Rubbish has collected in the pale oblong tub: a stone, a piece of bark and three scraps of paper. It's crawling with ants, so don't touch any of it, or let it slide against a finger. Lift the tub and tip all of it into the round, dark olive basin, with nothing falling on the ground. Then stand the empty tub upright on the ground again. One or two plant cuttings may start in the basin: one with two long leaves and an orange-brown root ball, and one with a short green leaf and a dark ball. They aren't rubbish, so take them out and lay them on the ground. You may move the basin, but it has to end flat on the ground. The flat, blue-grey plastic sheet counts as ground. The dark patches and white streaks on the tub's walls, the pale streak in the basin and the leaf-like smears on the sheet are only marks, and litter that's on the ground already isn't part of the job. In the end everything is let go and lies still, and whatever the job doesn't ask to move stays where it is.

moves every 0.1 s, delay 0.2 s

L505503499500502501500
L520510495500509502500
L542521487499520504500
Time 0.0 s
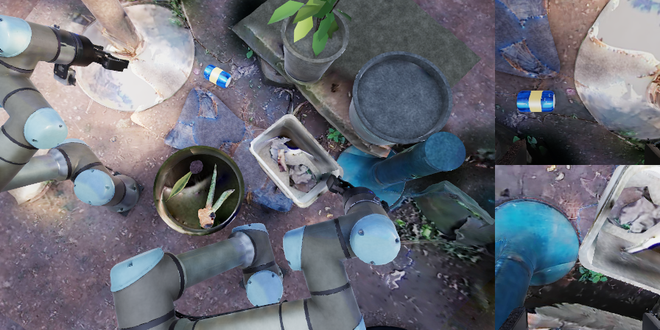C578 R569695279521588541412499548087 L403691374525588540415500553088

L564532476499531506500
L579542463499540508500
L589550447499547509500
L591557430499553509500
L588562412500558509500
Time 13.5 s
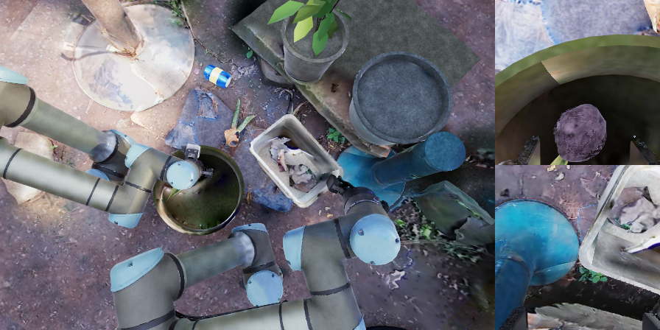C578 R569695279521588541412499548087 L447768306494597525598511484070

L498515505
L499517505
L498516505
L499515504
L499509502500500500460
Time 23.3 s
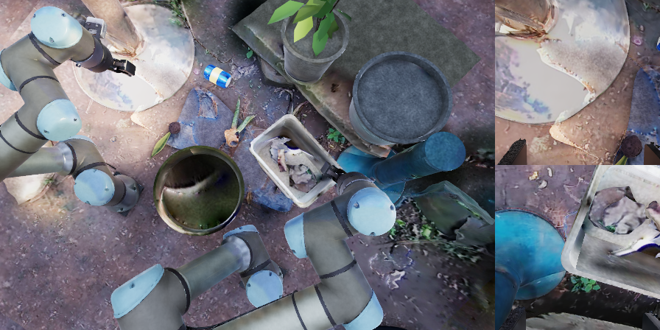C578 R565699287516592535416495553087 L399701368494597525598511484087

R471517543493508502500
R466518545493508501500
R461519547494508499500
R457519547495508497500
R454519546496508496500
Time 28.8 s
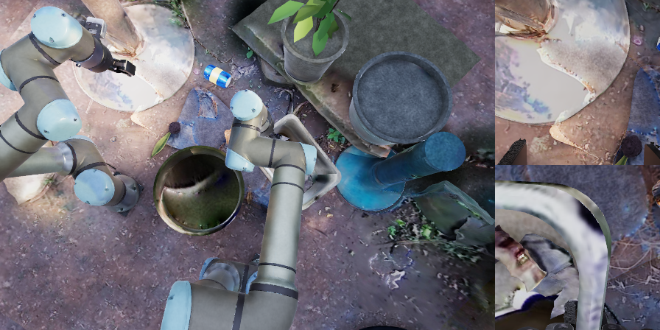C578 R517741330524597509436509576016 L399701368494597525598511484087

R490449467501480501481
R471454469502479501481
R454460470503479502481
R452461470504479503482
R451462471504479505482
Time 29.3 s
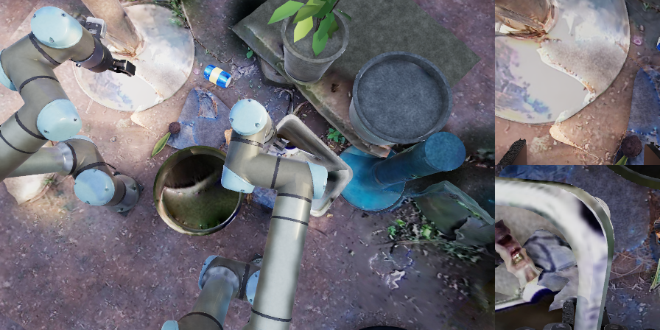C578 R513718318519597516418507557018 L399701368494597525598511484087

R451462471504479507482
R452462471504479508490
R451463471504479509490
R453464472504480511490
R453465473503480512490
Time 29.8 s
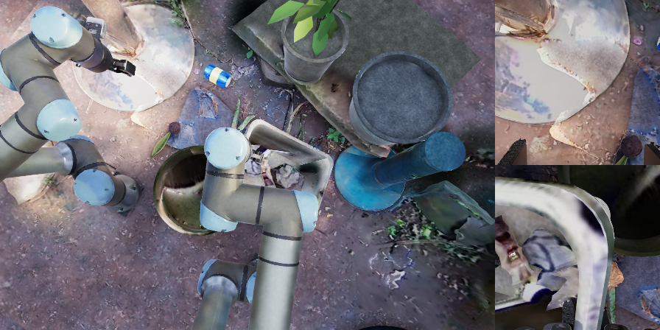C578 R489701303500597525403494525018 L399701368494597525598511484087

R456465473502481513490
R457466474502482513490
R458468474501483515490
R458469475501483515490
R461469476499483516490
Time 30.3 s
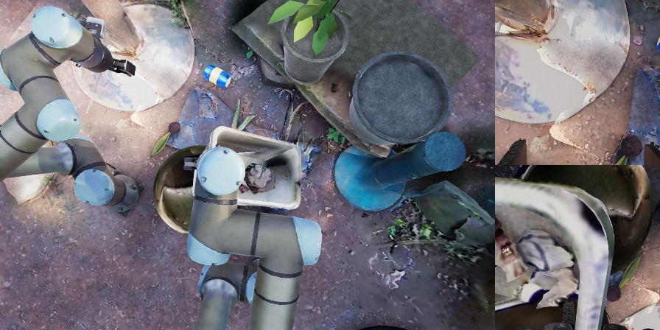C578 R469687291473593524404473496017 L399701368494597525598511484087

R461470477499484516490
R463471478497485516490
R463472478497485516490
R467473479495486516490
R468476480495487516490
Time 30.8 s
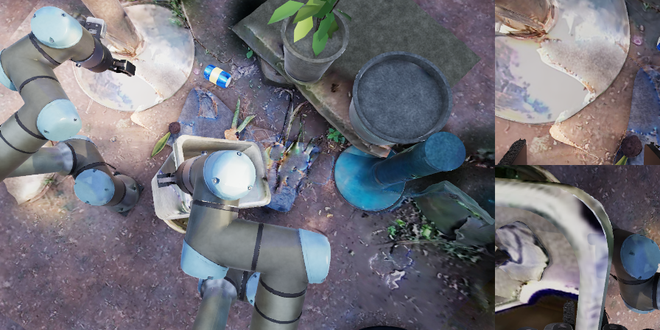C578 R452674280446584510417450476016 L399701368494597525598511484087

R475480485496490513490
R479484488497491510490
R486495491496493509490
R488504492494492509490
R492510494494494509490
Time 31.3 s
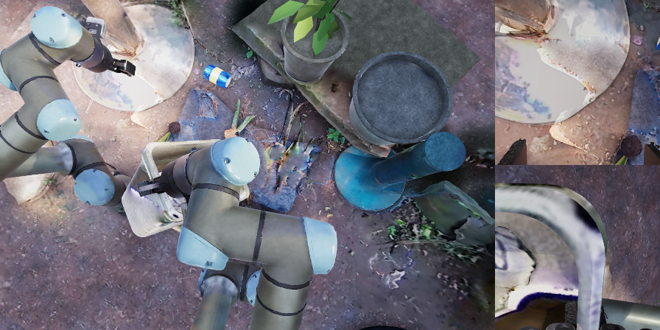C578 R441666273431572494433433468013 L399701368494597525598511484087

R492511494494493508490
R492511493494493509490
R492511494494493508490
R491510494494494509490
R492511494494494509490
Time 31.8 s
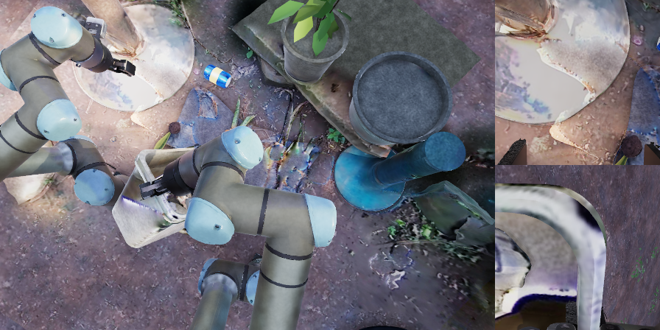C578 R438671271424562480445422469013 L399701368494597525598511484087

R492511493494493509490
R493510494495494508490
R493509494495494507490
R493508495495495507490
R494507495496495506490
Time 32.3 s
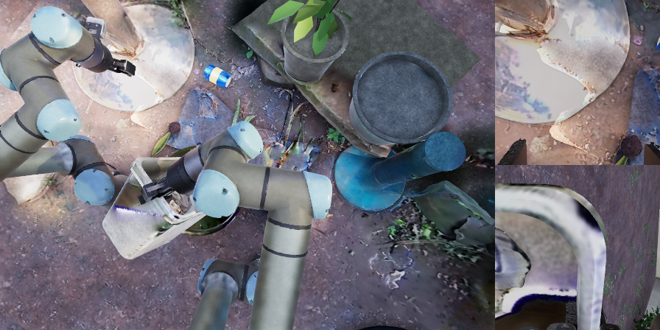C578 R435676268419549468459414471013 L399701368494597525598511484087

R494507496496496506490
R495506496496496505490
R495506496496497505490
R496505496497497504490
R496505497498497504490
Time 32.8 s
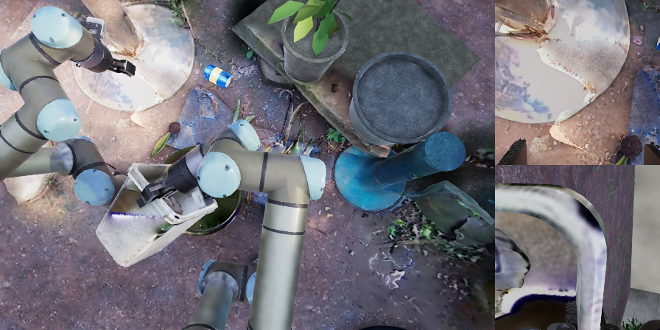C578 R432679266418539459469408475013 L399701368494597525598511484087

R496504497498497503490
R497503497498498503490
R497502497498498503490
R497502498498498503490
R497503498498498502490
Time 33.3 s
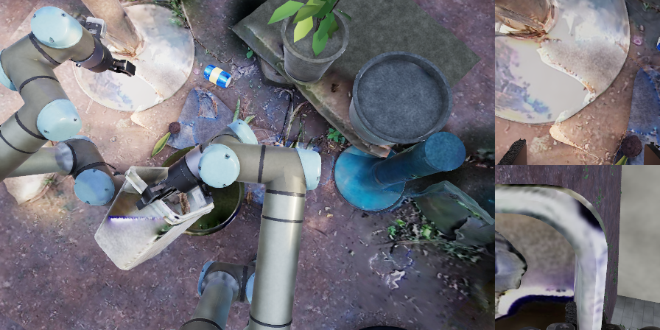C578 R431681265418533454475406477014 L399701368494597525598511484087

R498503498498499502490
R498502498
R498502498499499502490
R498502499499499502490
R498502498498498502490
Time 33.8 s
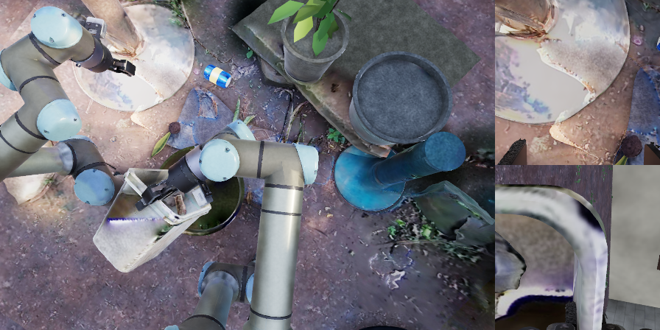C578 R430682264418530452478405479014 L399701368494597525598511484087

R498501498
R498501498498498502490
R498501498
R498502498499499502490
R498502497499499502490
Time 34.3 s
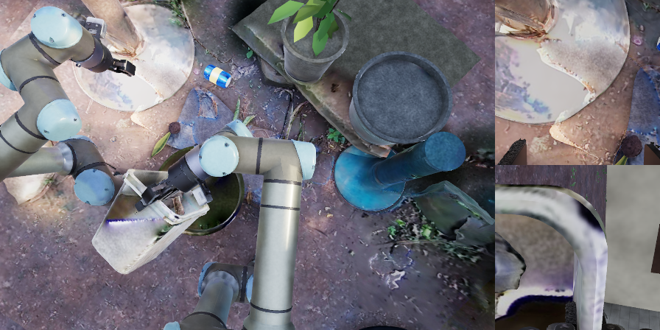C578 R430683264418527449481404480014 L399701368494597525598511484087

R498502498
R498501498498499502490
R498501499
hold
hold
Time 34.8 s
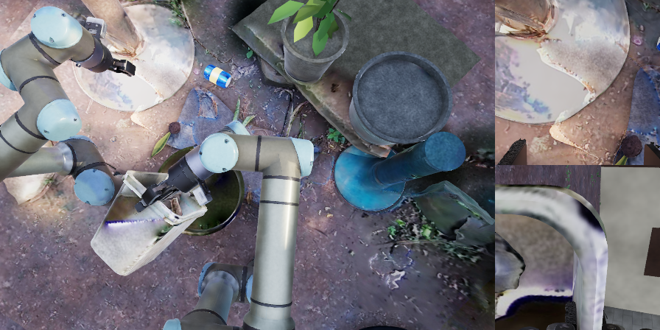C578 R429684264418524447484403482014 L399701368494597525598511484087

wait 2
R503502503497500503490
R507504507494500506490
R510506511490500508490
R508505508493500506490
R508504508493500506490
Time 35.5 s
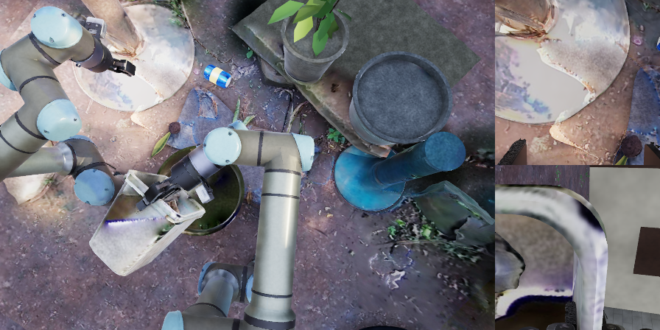C578 R430685265417517446488402486014 L399701368494597525598511484087

R509504509494500506490
R511505512491500507490
R510505510492500506490
R510503510492500506490
R510502511493500506490
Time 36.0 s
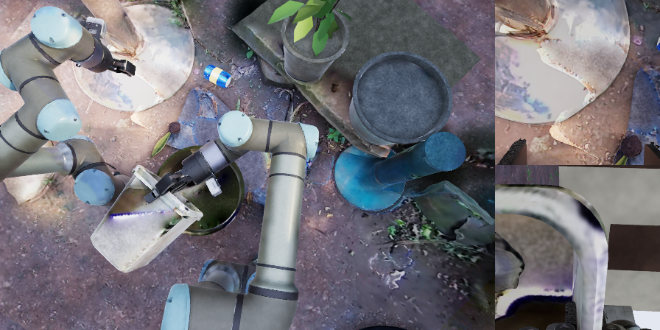C578 R434688270416501445499400499014 L399701368494597525598511484087

R511501512493500507490
R512501512493500506490
R510500510495499505490
R510502510495499505490
R510502510495500505490
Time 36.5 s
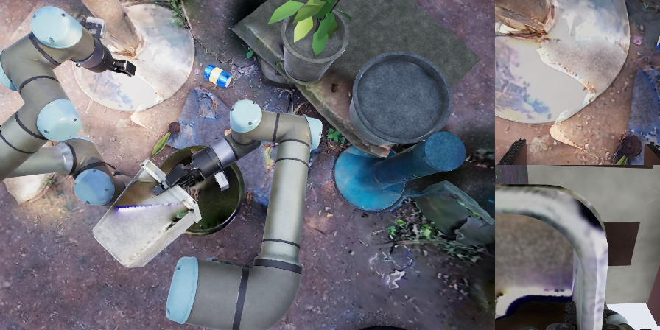C578 R438689274417489446508401509014 L399701368494597525598511484087

R512503512493500505490
R512503512493500505490
R510503510494499505490
R510503510495500505490
R510504510495500505490
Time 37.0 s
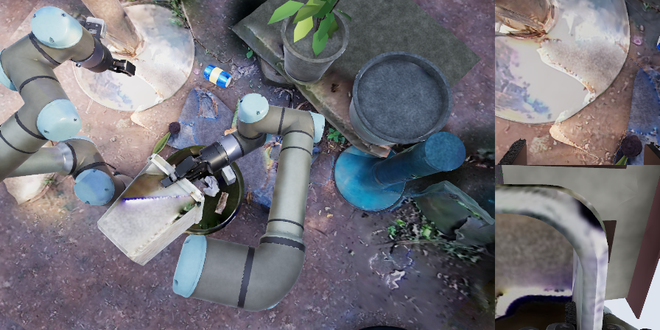C578 R443690280418477447516403518014 L399701368494597525598511484087

R512504512494500505490
R512504512494500506490
R511503511494500505490
R511503511495500505490
R511503511495499505490
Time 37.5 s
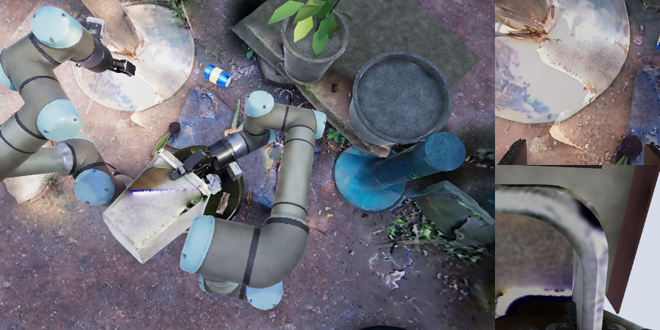C578 R448692285420466450524406526014 L399701368494597525598511484087

R512504513494500506490
R512504512494500505490
R512503512494500505490
R512504511494499505490
R512504512494500506490
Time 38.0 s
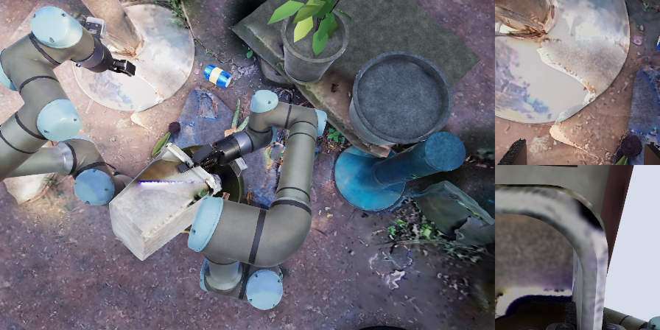C578 R452694290423457453530411533014 L399701368494597525598511484087

R512505511494500505490
R511505512495500505490
R511506511495499505490
R508503508496500504490
R505500503
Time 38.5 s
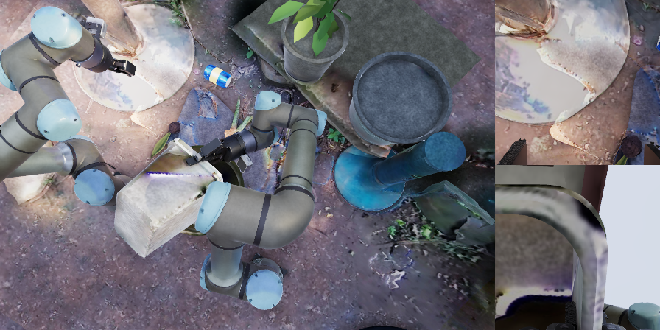C578 R456697295427447457536416541014 L399701368494597525598511484087

R501496500502501496490
R500495500504502492490
R500492500508504486490
R500490501509505483490
R500488501511505480490
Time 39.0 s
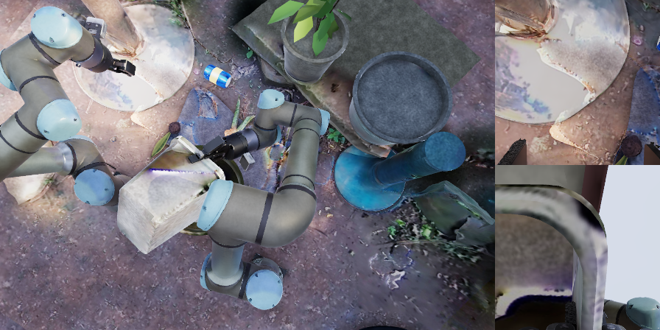C578 R457696296423452458532414539014 L399701368494597525598511484087

R499488502510505480490
R499488503510505480490
R498488504510505480490
R498487505511505480490
R498487506511505480490
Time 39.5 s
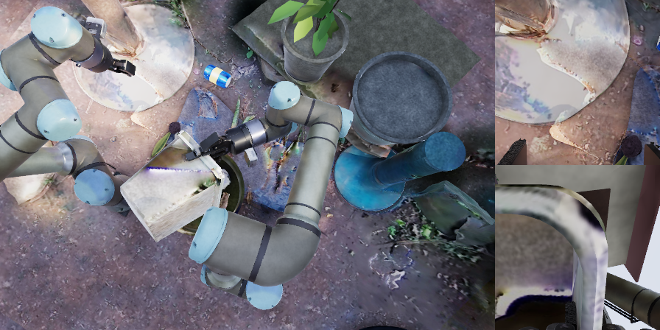C578 R457692297410482459508403524014 L399701368494597525598511484087

R498488507511506480490
R498488507510506480490
R498488508510506480490
R498487509510505479490
R496487510510505479490
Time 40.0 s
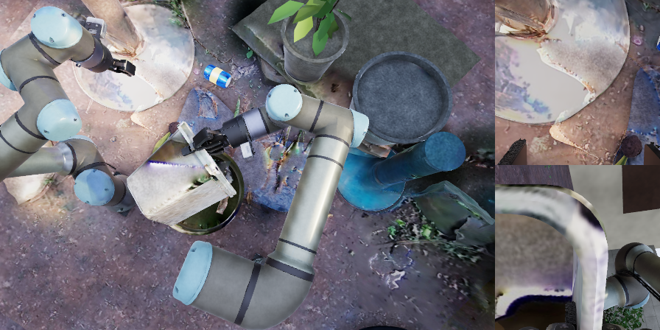C578 R456686301407521468476403507014 L399701368494597525598511484087

R496487510511505480490
R496487511511505480490
R496487511511505480490
R495486513510506480490
R495486513511506480490
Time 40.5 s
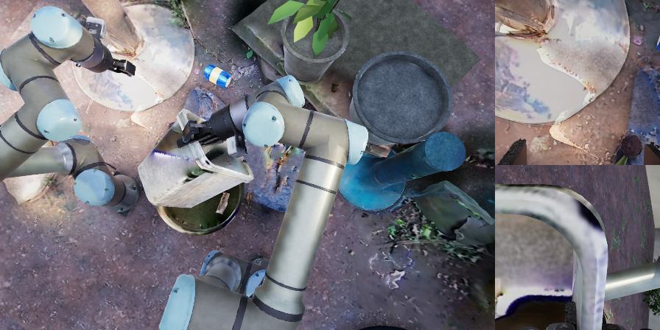C578 R454681305416550480449414496014 L399701368494597525598511484087

R496486515511506480490
R496486515511505479490
R495485516510505480490
R494484517511505480490
R494484518511506480490
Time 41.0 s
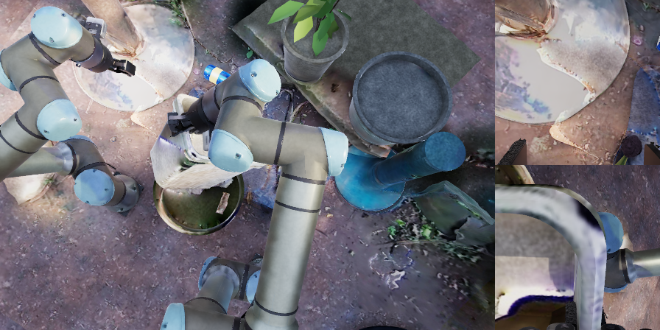C578 R452675312438578498422438489013 L399701368494597525598511484087

R494485519511506480490
R494485520511506480490
R494485520511505480490
R495486518509504483490
R496488515508504486490
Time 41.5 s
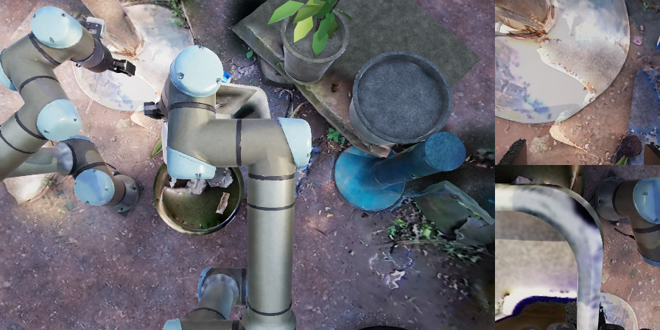C578 R449670319462591515408464489013 L399701368494597525598511484087

R498493509505502493490
R499496504503501497490
R501498501
R501498501
R502498502
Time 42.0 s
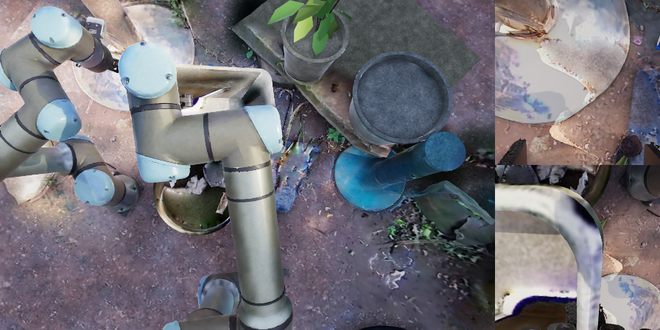C578 R448667324477595523403479490013 L399701368494597525598511484087

R501498501
R501498501
hold
hold
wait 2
R507509506499503499490
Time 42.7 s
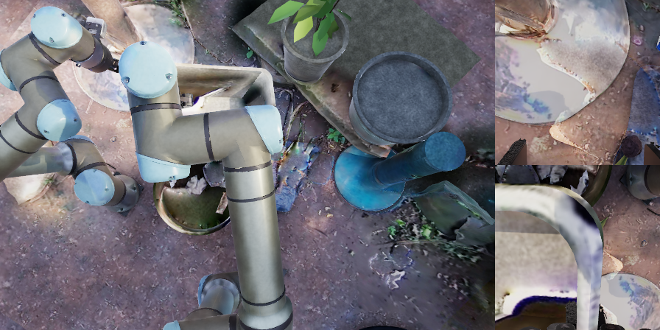C578 R448666324477594524403479490013 L399701368494597525598511484087

R527533519496512496490
R556568534493524491490
R585600540490535487490
R604618534490542484490
R572580518493529489490
R574580506494529488490
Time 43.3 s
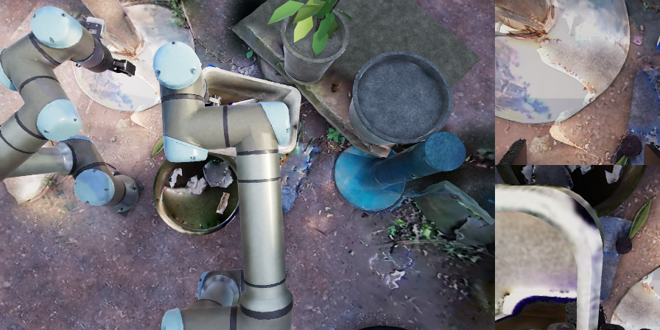C578 R474696337499598519404494528013 L399701368494597525598511484087

R579583496494531487490
R572577493494528488490
R560562486496524489486
R550551483498519491485
R552553479497520491485
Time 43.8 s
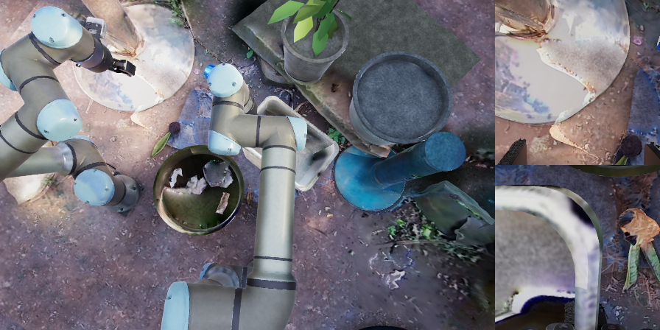C578 R504727337521597507424512564015 L399701368494597525598511484087

R523523490498509496490
R505507497499503499490
R500502499
hold
hold
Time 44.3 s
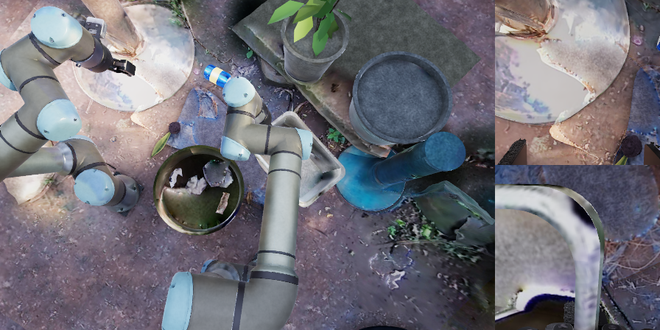C578 R517741332530596500438519576015 L399701368494597525598511484087

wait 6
R500506500
R501512500500499500490
R501517500
R501517500
R501513501
R501507501
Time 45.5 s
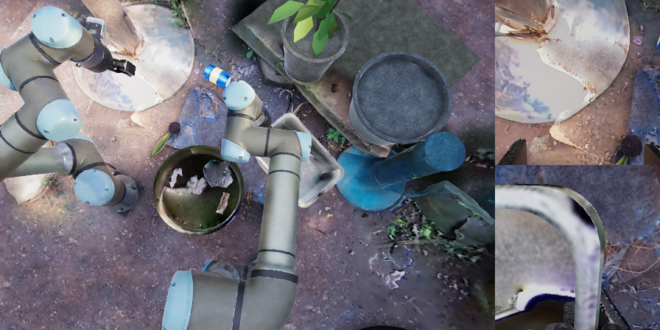C578 R517746331530595500437519575016 L399701368494597525598511484087

R501502501
R500501500500499500524
R500501500500499500524
R500501500500500500524
R500500500500500500516
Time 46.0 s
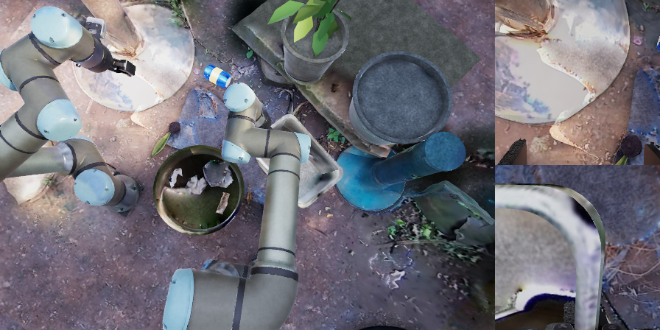C578 R517747332530595500437519575019 L399701368494597525598511484087

hold
hold
hold
hold
hold
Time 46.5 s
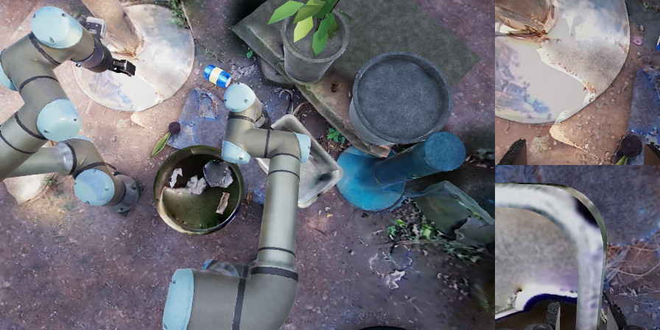C578 R517747332530595500437520575039 L399701368494597525598511484087

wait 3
R500493501500500500522
R499485501500500500522
R498469502500500500537
R498459503500500500525
R497449504500500500524
R497447504500500500516
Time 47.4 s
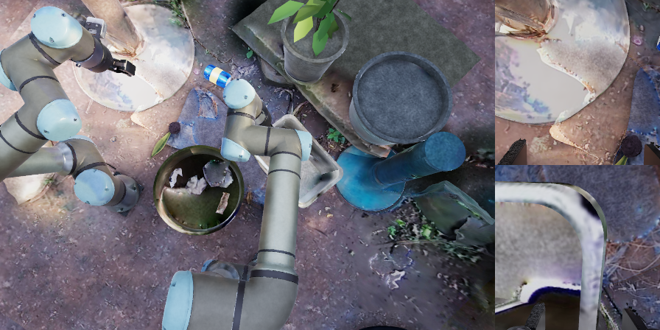C578 R517741332530595500437520575065 L399701368494597525598511484087

R496447503500500500510
R497449503
R497461502
R498471502
R498487501
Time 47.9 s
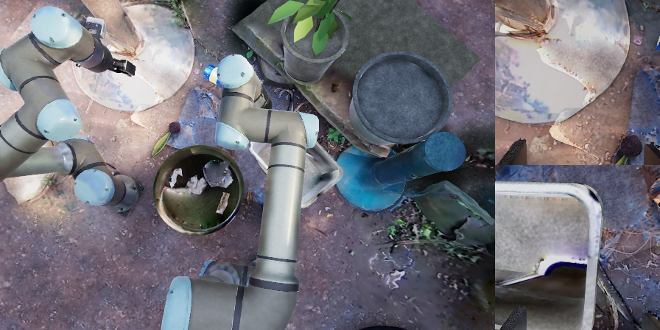C578 R516716334530595500437519575087 L399701368494597525598511484087

R499495500
hold
hold
hold
hold
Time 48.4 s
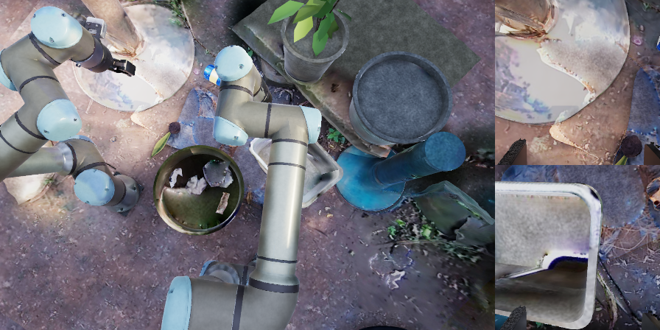C578 R516712334530595500437520575087 L399701368494597525598511484087

hold
hold
hold
hold
hold
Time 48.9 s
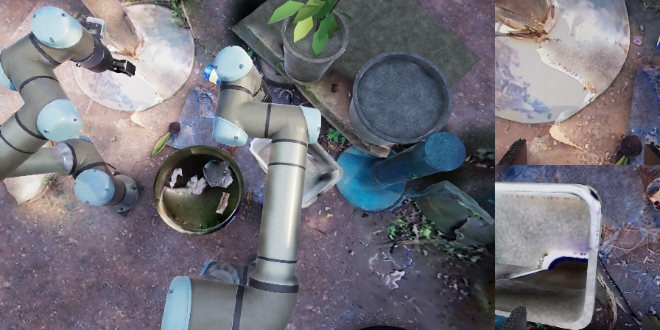C578 R516713334530595500437520575087 L399701368494597525598511484087

hold
hold
hold
hold
hold
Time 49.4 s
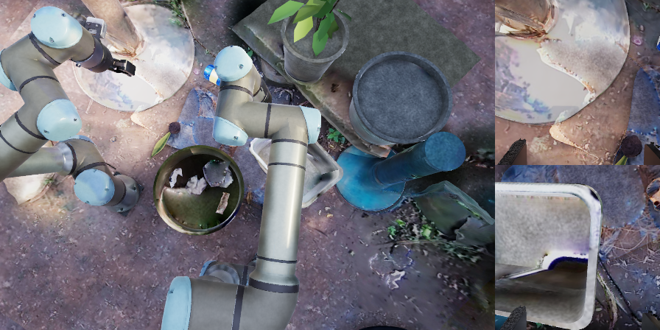C578 R515713334530595500437520575087 L399701368494597525598511484087

done
